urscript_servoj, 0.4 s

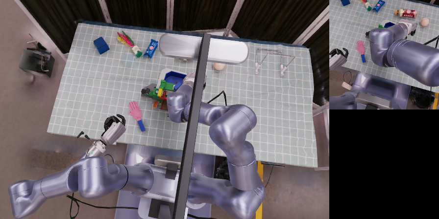R joints 137 -64 -4 -91 -81 -58 101, 378 -39 259, -21 32 -92, 95 -13 -27, 4, tips -24 97 102, -45 103 130, -41 79 80, -55 82 68, -71 77 58. L joints 21 -79 -19 -93 -36 -66 -97, 249 289 153, 71 34 -61, 48 -88 7, 38, tips 11 98 125, 30 126 150, 33 77 94, 46 80 80, 63 78 73. Camera 20 15 1177, 28 4 -96, 14 -99 0
servoj([2.3879, -1.1188, -0.0648, -1.5935, -1.4068, -1.0076, 1.7701]) # right
rq_move(245) # right
set_thumb([-0.024, 0.097, 0.102]) # right
set_index([-0.045, 0.103, 0.130]) # right
set_middle([-0.041, 0.079, 0.080]) # right
set_ring([-0.055, 0.082, 0.068]) # right
set_little([-0.071, 0.077, 0.058]) # right
servoj([0.3634, -1.3808, -0.3271, -1.6198, -0.6369, -1.1462, -1.6844]) # left
rq_move(162) # left
set_thumb([0.011, 0.098, 0.125]) # left
set_index([0.030, 0.126, 0.150]) # left
set_middle([0.033, 0.077, 0.094]) # left
set_ring([0.046, 0.080, 0.080]) # left
set_little([0.063, 0.078, 0.073]) # left

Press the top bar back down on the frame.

rq_move(243) # right
servoj([0.3668, -1.3373, -0.3394, -1.6422, -0.6511, -1.1561, -1.7021]) # left
rq_move(146) # left
set_index([0.030, 0.125, 0.150]) # left
